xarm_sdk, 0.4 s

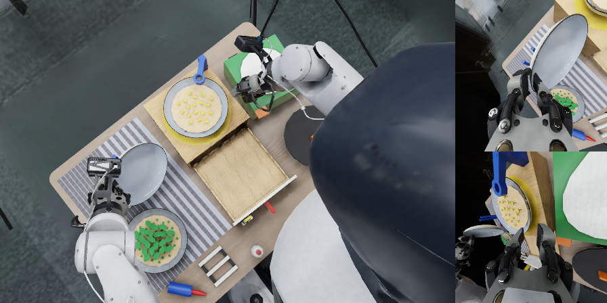R 431 -120 162, 40 43 -81, -32 -76 -56, 26. L 442 280 209, 61 -21 -76, -61 -74 -29, 4. Camera 176 135 1134, 15 -13 -98, -65 -76 0
right.set_servo_cartesian([430.6, -120.3, 162.1, -145.1, -9.6, -29.8])
right.set_gripper_position(183)
left.set_servo_cartesian([441.6, 280.0, 209.1, -159.3, -35.7, -52.1])
left.set_gripper_position(28)

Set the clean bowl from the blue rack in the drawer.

right.set_servo_cartesian([430.7, -120.5, 162.2, -145.2, -9.6, -29.7])
right.set_gripper_position(187)
left.set_servo_cartesian([389.5, 244.5, 205.8, -177.6, -33.8, -32.0])
left.set_gripper_position(0)
